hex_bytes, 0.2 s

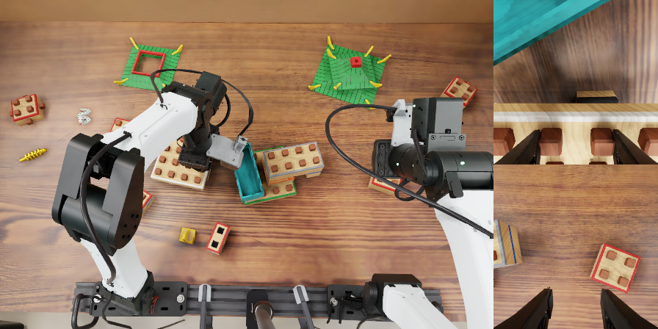R 263 648 270, -1 88 47, 100 1 0, 31. L -110 788 317, -1 100 -5, -22 -5 -97, 45. Camera 837, -1 93 36, 100 1 0

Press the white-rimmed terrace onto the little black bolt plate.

800800800800800800AB97FF81181981D7FE805FFF
